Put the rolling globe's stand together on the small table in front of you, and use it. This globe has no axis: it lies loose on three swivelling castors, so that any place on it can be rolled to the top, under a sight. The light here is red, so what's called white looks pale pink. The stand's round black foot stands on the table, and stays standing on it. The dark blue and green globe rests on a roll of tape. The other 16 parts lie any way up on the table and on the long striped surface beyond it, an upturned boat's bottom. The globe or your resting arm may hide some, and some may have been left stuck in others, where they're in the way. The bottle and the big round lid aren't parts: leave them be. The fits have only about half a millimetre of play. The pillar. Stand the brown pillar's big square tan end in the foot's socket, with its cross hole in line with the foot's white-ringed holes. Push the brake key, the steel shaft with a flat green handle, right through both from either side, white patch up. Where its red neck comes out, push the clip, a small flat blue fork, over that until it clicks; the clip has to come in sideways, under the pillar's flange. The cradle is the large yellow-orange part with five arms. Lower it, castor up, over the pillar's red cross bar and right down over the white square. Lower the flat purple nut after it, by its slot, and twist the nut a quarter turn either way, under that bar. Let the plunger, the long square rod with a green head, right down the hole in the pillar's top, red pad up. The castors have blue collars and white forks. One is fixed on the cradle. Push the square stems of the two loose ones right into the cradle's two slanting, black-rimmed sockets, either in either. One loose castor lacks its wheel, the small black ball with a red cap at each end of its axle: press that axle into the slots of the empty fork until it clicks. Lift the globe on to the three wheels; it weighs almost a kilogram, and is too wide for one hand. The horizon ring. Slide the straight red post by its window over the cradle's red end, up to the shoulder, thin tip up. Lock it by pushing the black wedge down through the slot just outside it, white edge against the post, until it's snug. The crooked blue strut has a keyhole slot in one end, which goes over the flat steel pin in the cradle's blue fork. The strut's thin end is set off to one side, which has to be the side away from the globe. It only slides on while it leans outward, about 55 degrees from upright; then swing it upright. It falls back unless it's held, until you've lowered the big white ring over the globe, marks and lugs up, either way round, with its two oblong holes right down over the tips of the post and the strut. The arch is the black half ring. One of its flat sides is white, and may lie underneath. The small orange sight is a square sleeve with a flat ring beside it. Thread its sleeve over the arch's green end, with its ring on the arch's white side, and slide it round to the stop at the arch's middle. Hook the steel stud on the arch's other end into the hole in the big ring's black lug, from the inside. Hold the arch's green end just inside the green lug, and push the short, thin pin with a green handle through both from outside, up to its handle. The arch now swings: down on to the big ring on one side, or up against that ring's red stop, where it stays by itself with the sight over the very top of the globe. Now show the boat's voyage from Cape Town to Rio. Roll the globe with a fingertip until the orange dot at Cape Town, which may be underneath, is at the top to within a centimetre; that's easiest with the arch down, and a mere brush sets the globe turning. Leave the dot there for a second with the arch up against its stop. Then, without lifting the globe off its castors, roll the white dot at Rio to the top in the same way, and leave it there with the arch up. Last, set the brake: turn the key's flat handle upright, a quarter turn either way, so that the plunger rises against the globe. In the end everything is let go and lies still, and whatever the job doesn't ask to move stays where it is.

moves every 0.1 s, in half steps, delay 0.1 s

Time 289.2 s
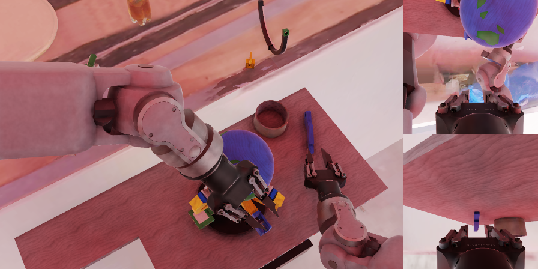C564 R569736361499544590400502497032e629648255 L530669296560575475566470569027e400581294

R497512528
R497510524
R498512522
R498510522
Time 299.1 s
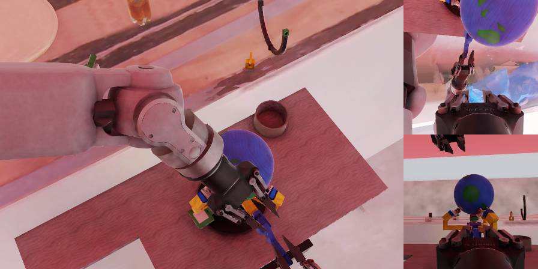C564 R538709299446483582584500555025e591679160 L530669295561575474566470569027e400581293

hold
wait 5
R514504478 L474498517497492504516
R529510455 L449496533497484507516
R534510450 L423496552496476511511
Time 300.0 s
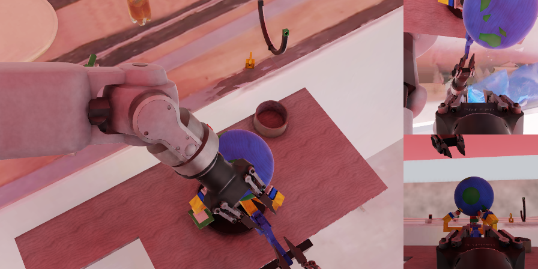C564 R539709297446482582584500555025e591678158 L527669297560576476564472571036e397581291

R528502459e479476463 L407494557493472513500
R517472477e462484464 L398494566493468515500
R511454494 L396492572493464515500
R504422499 L394494573495464515500e445540449
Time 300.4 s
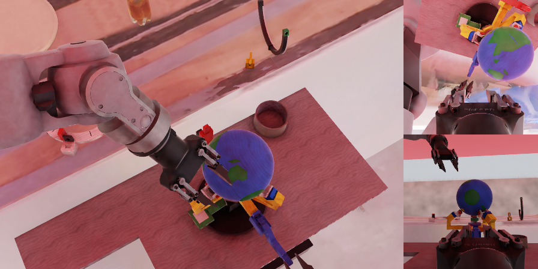C564 R544707290446483582584500555025e589673152 L508668309557581484551482584042e386585281

R502404498e485466464 L392498573495466515500e452544454
R498382500e479464463 L396506573493466513500
R496370501504500501500 L396516573493464513500
R473374511513496498500 L394534571493466515500
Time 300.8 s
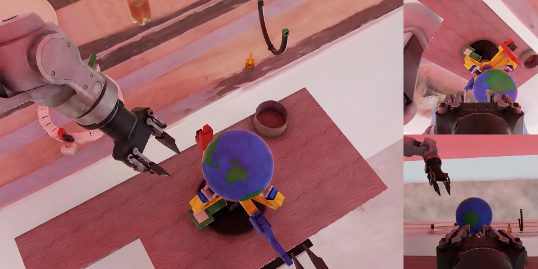C564 R544691290446484583584501555025e587667147 L489668321551586492534489594042e377591272

R455384522519494498500 L397542568493468515500
R434398536527492499500e472562537 L402554564493468513500e486530489
R418408543531490498500e460590559 L404562563493468513500e487530493
R407422549537490497500 L405570557493470513500
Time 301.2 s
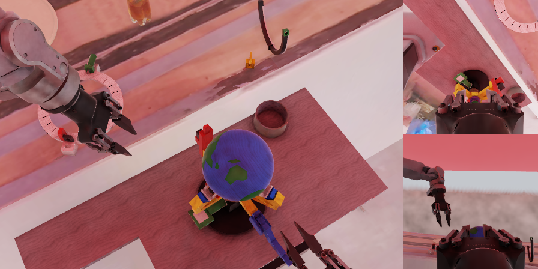C564 R533666296442473577581491558025e584673151 L466678335542591499510496599042e374596268

R401430550541488498500 L407570559495470513500
R395444547544484494500 L405572559493470513500
R390452540549482487500 L403572559493470513500
R398466523553480480500 L412566556495472513500
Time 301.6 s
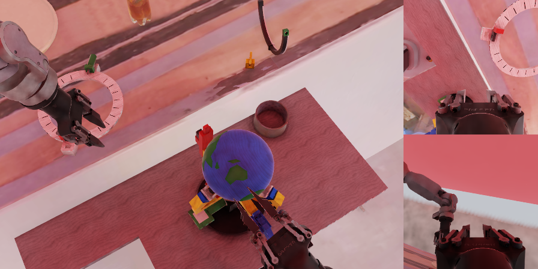C564 R513653304434455560574469559025e577692171 L448693346534594503490500600042e373599269

R406478510554480474500e516548636 L421558548496474511500
R430494503551482469500e539526622 L440542537496482509500
R450502496547482466500 L450534527497486507500
R482512500546484464500 L474516517497492504500
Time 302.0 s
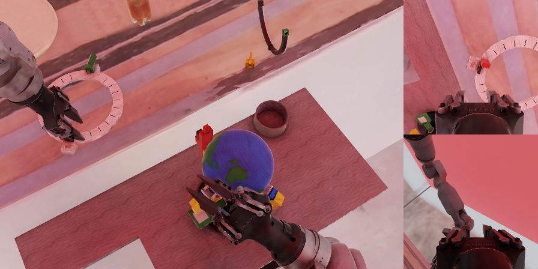C564 R496649305418452532557435550025e582700197 L435703354527596505475502597042e375599273

R505512507546488462500 L489506506
R539520518547490458500 L497500504
R565536513550488451500e831116727
R623552528557494440500e752062683
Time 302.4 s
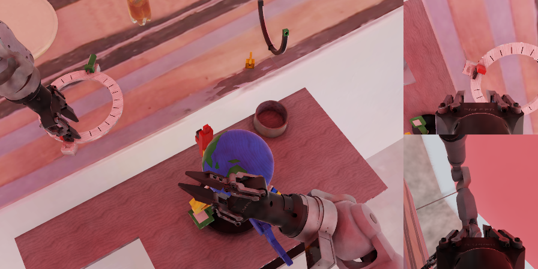C564 R492647305408462512540415533025e611685222 L433704356526597505473502596042e376599274

R689560553562502431500e679052614
R738540565564510431500e627068541
R773514572564516431500e584098478 Le504486501
R793480567561522439500e554138421 Le504484501
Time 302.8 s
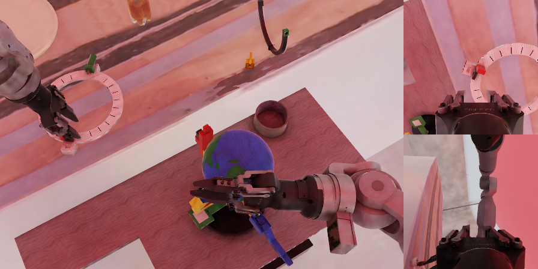C564 R499654305401484498516402513025e635642245 L433704356526597505473503596042e376599274

R797450556555526446500e529182383 L496500501
R789424542550528453500e508224357
R774406527545528460500e489266345
R756396515539528465500e477308347
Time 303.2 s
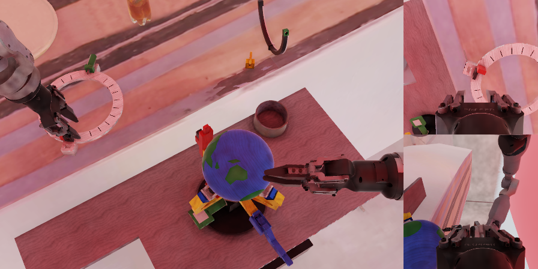C564 R525653310400505501495400493025e640606241 L432704356526597505473503596042e377597275

R733396507534526470500e469348355
R708404502530524473500e465386375
R673418501525522476500e470426401
R626440504518516481500 Le504486501
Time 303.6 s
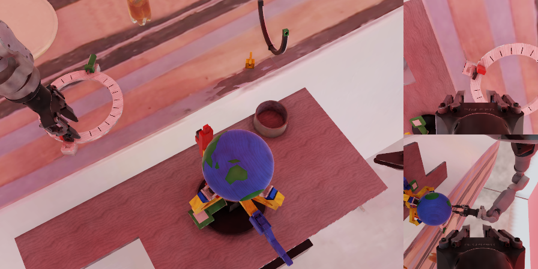C564 R567636311404523518473407474025e636578218 L432704356526597505473502596042e377597275

R599456503513512484500 Le506484501
R575464502512510488500
R558472503510508492500
R530484502505504497500
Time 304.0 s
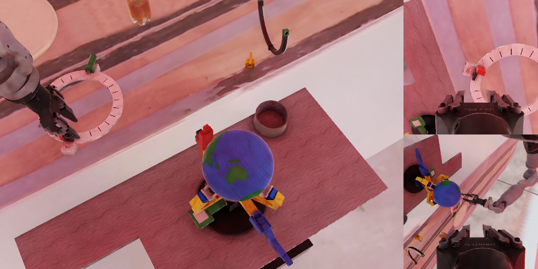C564 R584628311409530527462413469025e633573208 L432704356526597505473502596042e377596275

R514496503
hold
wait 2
L506520501
L510536502
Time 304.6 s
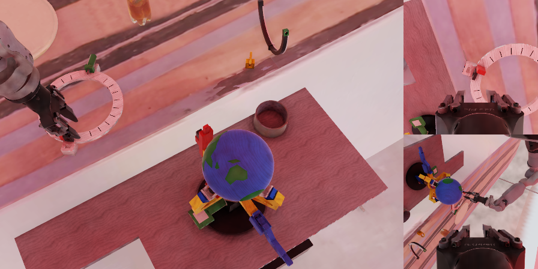C564 R587626311409531529460414468025e633573207 L433705356526597505473502596042e378596275

L507530497
L506522501
L507522503
L504524501
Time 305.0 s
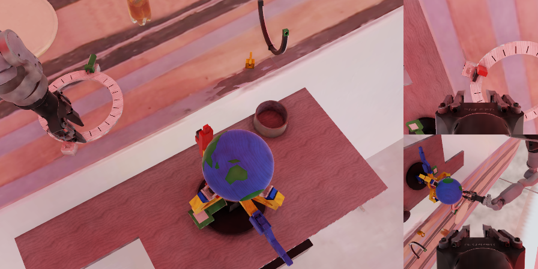C564 R587626311409531529460414468025e633573207 L434711356526597505473502596042e379597278

L502518502
L502512502
L504512503
L504512503
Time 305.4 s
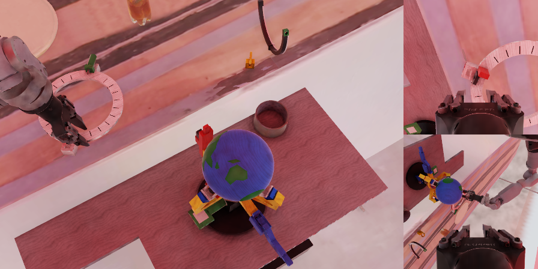C564 R587626311409531529460414468025e633573207 L435714356526597505473502596042e380597280

L504514503
L502512502
L500506502502500500460
L500500502502500500460
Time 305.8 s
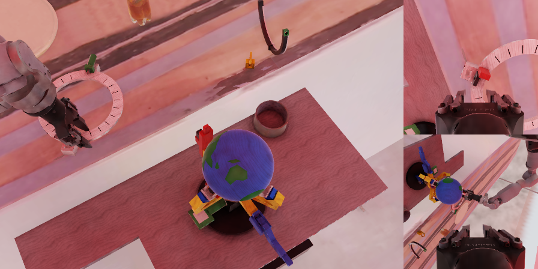C564 R587626311409531529460414468025e633573207 L436717356525597505473502596037e380598281

L500500500500500500469
L500500498500500500477
L500500500500500500477
L500500500500500500477
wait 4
L498472500
L498442498
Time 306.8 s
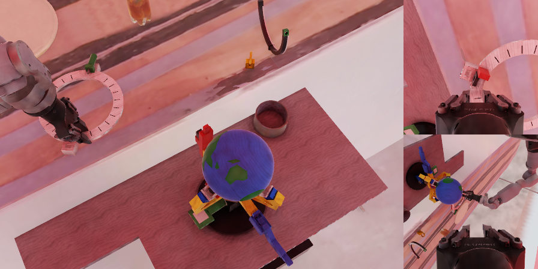C564 R587626311409531529460414468025e633573207 L435716356525597505473502596024e380598280

L513424494504506499490
L527426485504514499490
L553428470508526500490
L568426464512536500490
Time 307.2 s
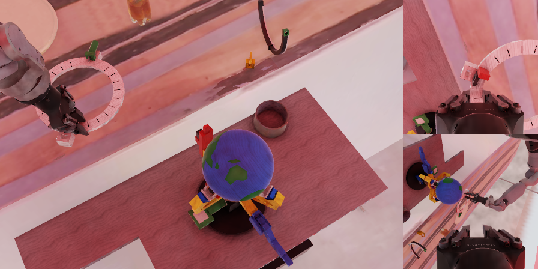C564 R587626311409531529460414468025e633573207 L439702355526596507480499598024e378594275

L583422453513542498490
Re495492505 L586418454512542500490
Re495492505 L590414454514544501490
L588414456514544501490
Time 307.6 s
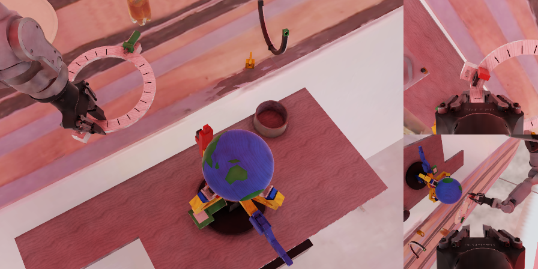C564 R588626311409530529461414467025e633573207 L452688348527596508503491600024e377590272

L584416455514544501490
L584416455516544501490
L586420454516544501490e517472505
L589422452516546501490e522470510
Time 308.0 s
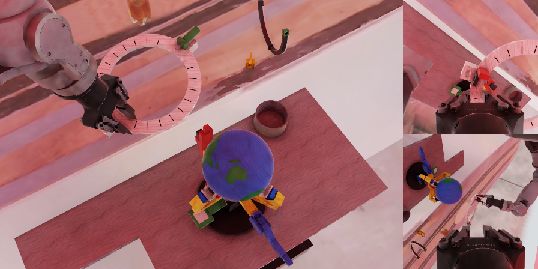C564 R588626311409531529460414468025e632572207 L471669339530595509537480591024e381582272

L593436453516548501490
L595446449516550501490
L596462447516550501490
L595474449516550499490
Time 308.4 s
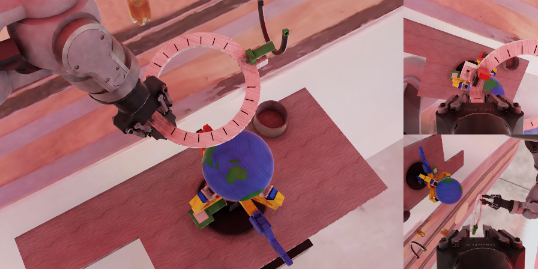C564 R588626311409531529460414468025e632572207 L490656329532594510565471570024e388575275

L596490447516550501490
L595498449516548501490
L594506447516550501490e557482544
L593508449516550501490e560488546
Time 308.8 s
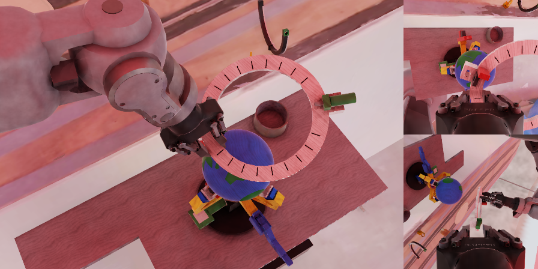C564 R588626311409531529460414468025e632572207 L509653320535593509585464539024e398568281

R489504504 L596508445514548501490
R476508510 L596506447516548501490
R455516512 L584506455514544501490
R442520513 L577504462512538500490
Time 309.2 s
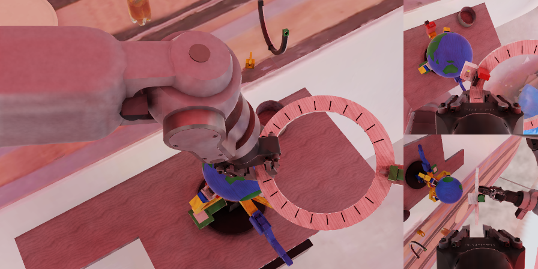C564 R585627313410531530460414468025e632572208 L528655309537593507593462504024e412564289

R445518510 L558502475510528500490
R453514509 L545500478508522500490
R473508505e491486517 L524500492504510499490
R488504498e492488511 L511498498
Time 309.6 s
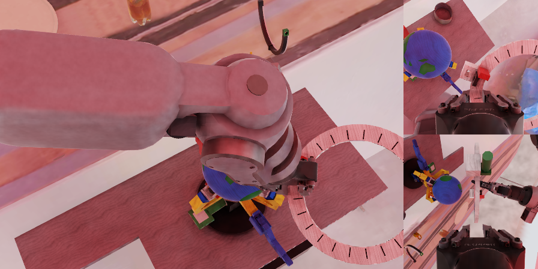C564 R576630315409531530460414468025e632570211 L539656303538592506592463484024e422562293

L502498502
hold
hold
hold
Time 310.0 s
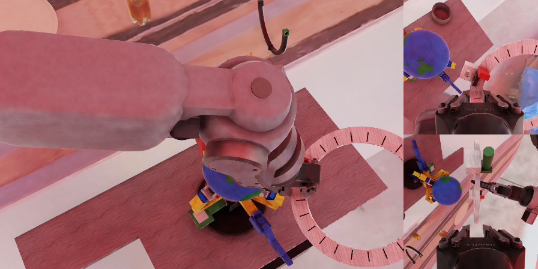C564 R575631315409531529460414468025e631569212 L539656303538592506591463483024e422562293

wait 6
R485506505
R470510508
R466512506
R473512505
R481508502e488482518
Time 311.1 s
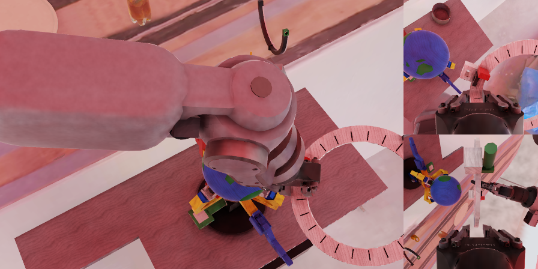C564 R570632316410531529460414467025e630568214 L540656303539592506591463483024e422562293

R485506503e486480518
R487508504
R487508504
R487504504
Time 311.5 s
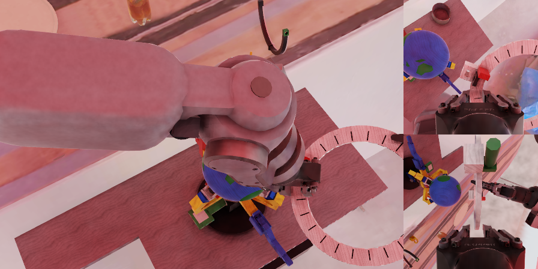C564 R568633317409531529460414467025e628566216 L540656303539592506591463483024e422562293

R487504504
R487504504
R489504502
R494502501498500500475e494492509
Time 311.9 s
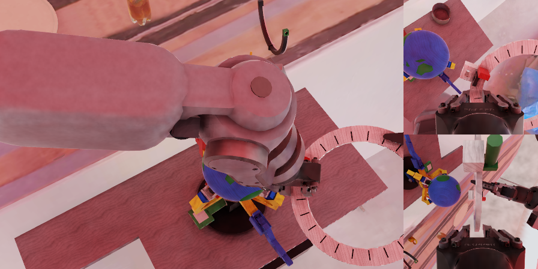C564 R565634317409531529460414467025e628565217 L540656303539592506591463483024e422561293

R498502502498500500475e495492507
R500502500500500500484
R500502500500500500493
R500502500500500500493
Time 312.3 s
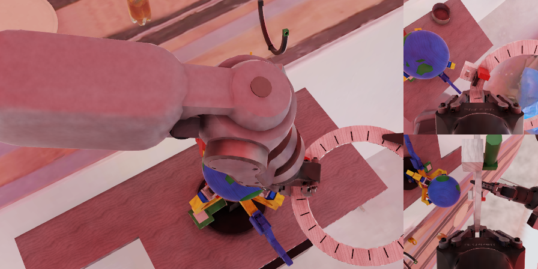C564 R565634318409531529460414468008e627564218 L540656303539592506591463483024e422562293

R500502500500500500493
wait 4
L500500500500500500514
L500500500500500500514
L500500500500500500513
hold
hold
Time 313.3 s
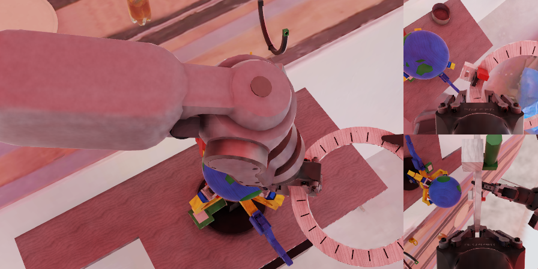C564 R565635317410532529460414468008e627565218 L540656304539592506591463483036e422561293

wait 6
L490478498
L480454496
L480450488494498501500
L481464480485494503500
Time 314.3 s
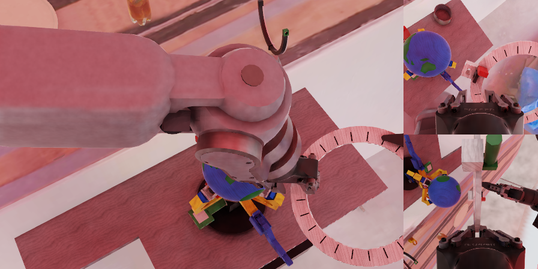C564 R565634318409531529460414468008e627565218 L537650302538592505592463484037e420561291

L486490469475490505500
L490508459468488506500
L489526443457482510463
L489536431448478514463
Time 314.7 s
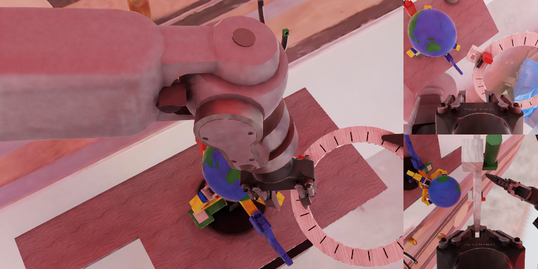C564 R565634318409531529460414468008e627565218 L534649294535593489594465499031e419562291

L488540426442476515474
L488540424442476515494
L488538426442476515500
L489532429442476517500e501564545
